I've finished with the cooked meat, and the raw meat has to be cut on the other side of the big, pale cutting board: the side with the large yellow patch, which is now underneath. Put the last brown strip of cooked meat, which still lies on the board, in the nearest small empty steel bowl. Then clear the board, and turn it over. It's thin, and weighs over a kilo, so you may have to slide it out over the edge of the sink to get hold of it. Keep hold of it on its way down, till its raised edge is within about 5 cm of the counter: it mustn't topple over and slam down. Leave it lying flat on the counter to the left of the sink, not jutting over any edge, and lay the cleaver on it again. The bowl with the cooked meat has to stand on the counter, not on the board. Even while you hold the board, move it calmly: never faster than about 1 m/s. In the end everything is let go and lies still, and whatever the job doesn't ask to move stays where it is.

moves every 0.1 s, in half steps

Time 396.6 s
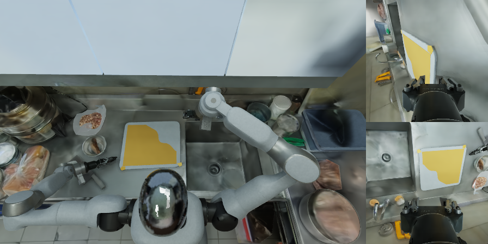C558 R512717382476591534403476498060e602657303 L396810365576546547450587496033e349705268

L471416488483480509500
L481440475469468514500
L496456460463466514500
L502462460463466514500e550382473
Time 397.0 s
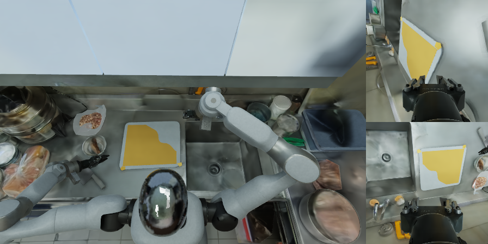C558 R512717382476591534403476498060e602657303 L388798360558564551446577465033e356685257

L502472458461464516505e557382491
L500476456461466518505
L498478454461468518507
L490478453461468520500
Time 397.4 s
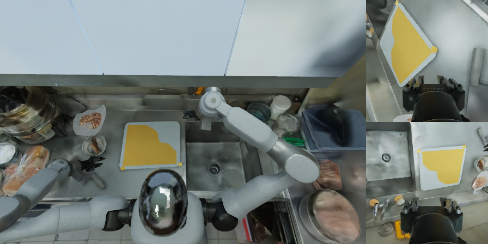C558 R512717382476591534403476498060e602657303 L384793352534584543451555432038e368663257

L481486447462474528506
L471496440462482536500e566424542
L463512436468500542507e552442549
L455526436474516547506
